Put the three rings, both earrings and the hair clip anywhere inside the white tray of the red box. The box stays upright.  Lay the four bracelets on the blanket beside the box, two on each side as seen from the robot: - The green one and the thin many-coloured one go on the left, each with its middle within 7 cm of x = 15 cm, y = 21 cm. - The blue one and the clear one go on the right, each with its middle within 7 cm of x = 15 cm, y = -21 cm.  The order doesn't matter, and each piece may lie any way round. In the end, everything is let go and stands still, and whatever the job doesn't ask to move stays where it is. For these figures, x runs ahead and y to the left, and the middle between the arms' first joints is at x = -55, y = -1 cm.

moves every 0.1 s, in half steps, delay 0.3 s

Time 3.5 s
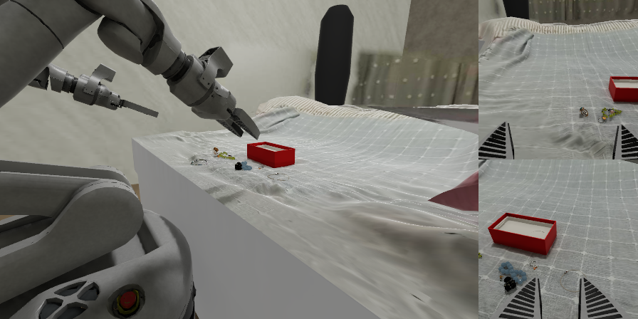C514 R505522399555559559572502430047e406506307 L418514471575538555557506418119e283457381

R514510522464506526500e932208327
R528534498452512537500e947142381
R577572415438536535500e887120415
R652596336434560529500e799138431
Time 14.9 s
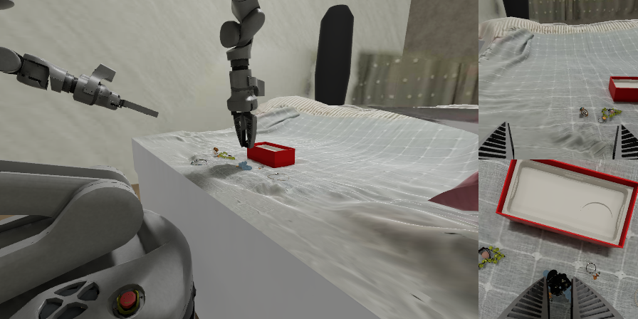C514 R510536447514599510570497429027e482434363 L418514471575538555557506418119e283457381

R539488566516484484490
R535492564514486486490e490518514
R533520554514488486490e490534508
R521550546512488488490
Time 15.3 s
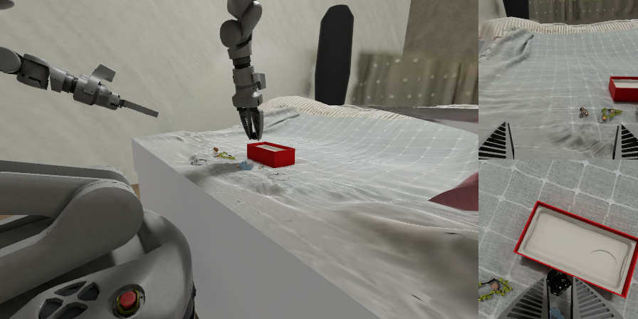C514 R517532460522595523578497437027e481434364 L418514471575538555557506418119e283457381

R516554536510488490490
R510552520504494496490
R504554506
R498538500500500500514
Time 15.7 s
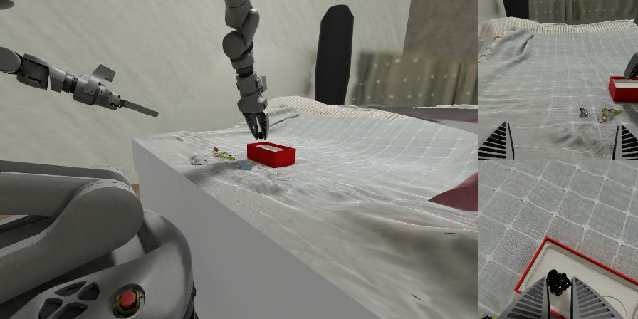C514 R524536471529590534583494444027e479438366 L418514471575538555557506418119e283457381

R496518498500498500512
R502508496500500498511
R502508496
R502506496
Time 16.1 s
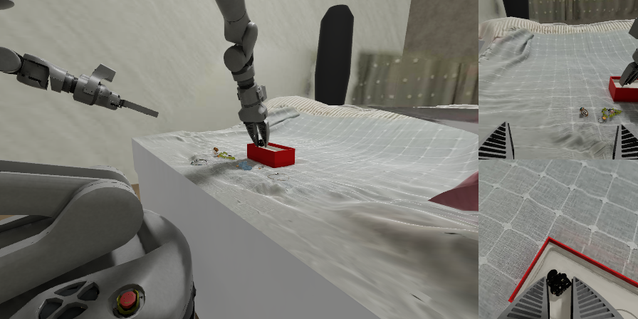C514 R524542472528589535583495444035e477443367 L418514471575538555557506418119e283457381

R502506496
R502506498
R498478492
R492450486
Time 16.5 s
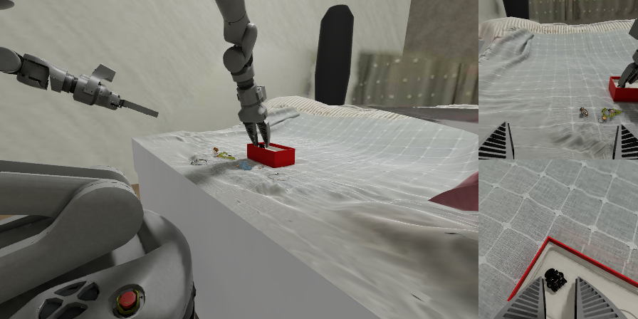C514 R524542472529589535583495444037e478442366 L418514471575538555557506418119e283457381

R492442478494486502500
R490454470488474502500e510464494
R488472458482468500500e504470500
R483484456482468502500
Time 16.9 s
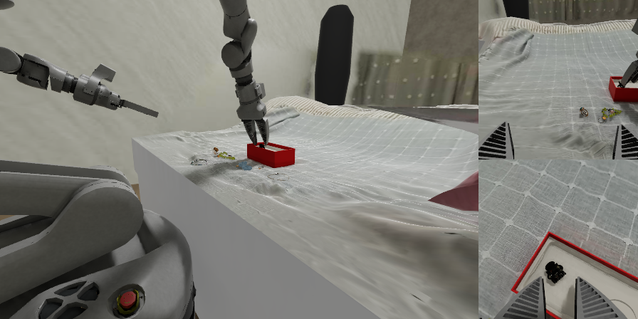C514 R522537469526590534585495448037e481438364 L418514471575538555557506418119e283457381

R483490456482468502500
R482494458482468502500
R482498458482468502500
R482502460484468502500
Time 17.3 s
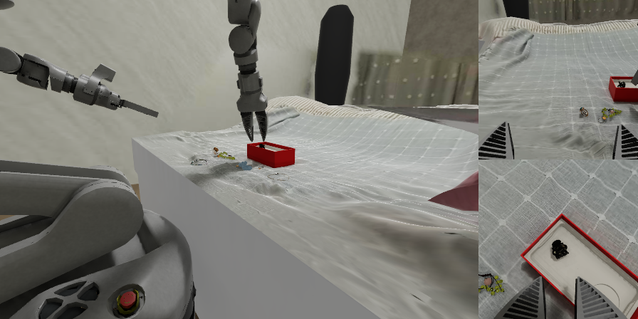C514 R518535461518594528595491470037e481433364 L418514471575538555557506418119e283457381

R482504462484468500500
R480508464484468500500
R478510468484466502517
R480514468484466502517
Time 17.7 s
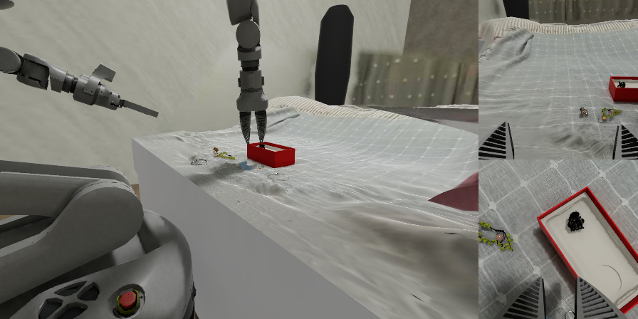C514 R515537452511598518599490494037e481429365 L418514471575538555557506418119e283457381

R482516474484468502510
R486514478486472502500e492512512
R488510488492480502500e496512506
R486518490494488502500
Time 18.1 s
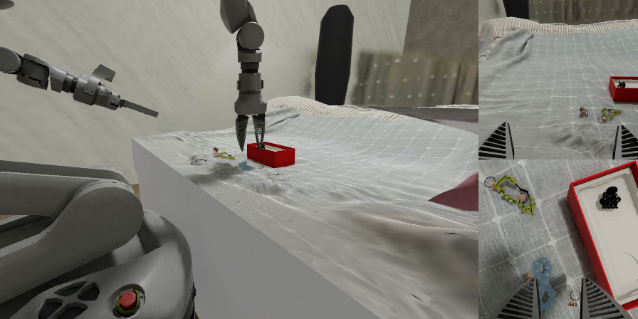C514 R511541445506600508598493519053e480427367 L418514471575538555557506418119e283457381

R492518490494490500500
R492516492496490500500
R496514494498492500500
R496512494498494502500
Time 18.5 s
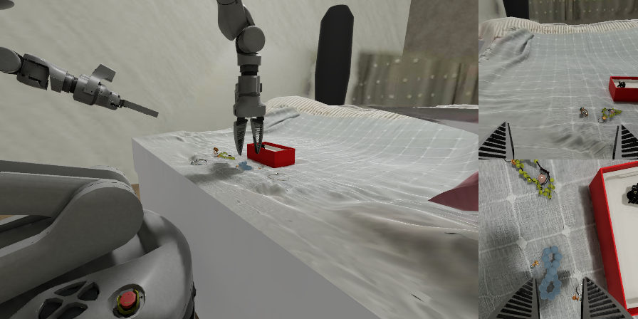C514 R509544443505600503595495530053e478429369 L418514471575538555557506418119e283457381

R496512492496494502500
R498510494
R496510496498496500500
R498508496498494500500
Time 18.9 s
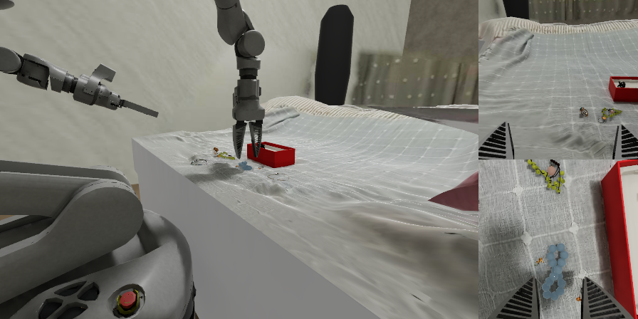C514 R508546441504600501594496535053e478430369 L418514471575538555557506418119e283457381

R498506498
hold
hold
hold
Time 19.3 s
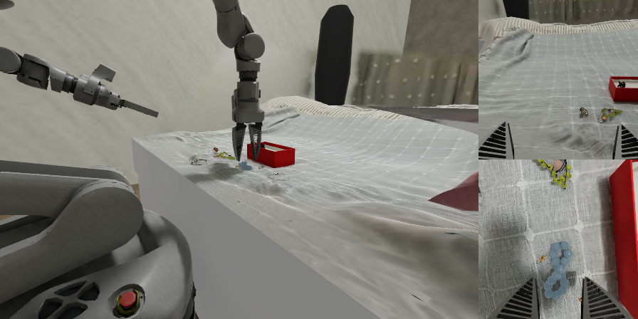C514 R508547441503600500593497537053e478431369 L418514471575538555557506418119e283457381

R500512500
R498526500
R498528500
R500524500
R502516500
